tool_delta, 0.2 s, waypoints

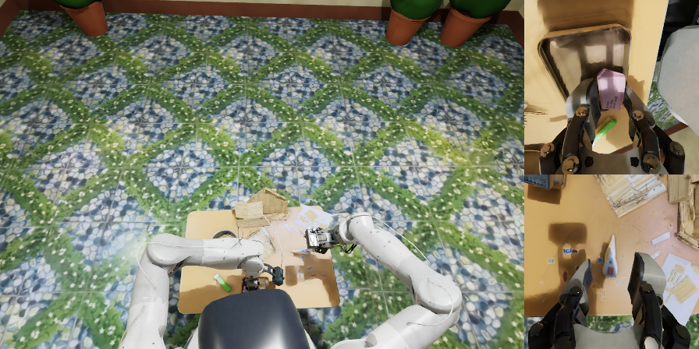R 207 1153 327, -68 73 -2, -7 -4 100, 44. L -17 1251 167, -1 94 -35, -4 -35 -94, 29. Camera 1275, 2 87 49, 100 -2 0

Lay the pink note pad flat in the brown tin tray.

R500500500500500500499 L499499504500500501496
